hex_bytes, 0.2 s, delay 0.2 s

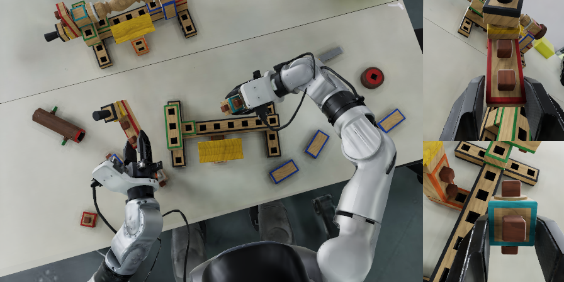R 48 743 207, -77 61 -18, -38 -20 90, 31. L -151 687 123, -17 28 94, 75 -58 31, 31. Camera 834, 0 99 17, 100 0 0

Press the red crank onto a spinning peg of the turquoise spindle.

8BC8858C17ED8867BEFFF7A88EC81A7258387BBFFF
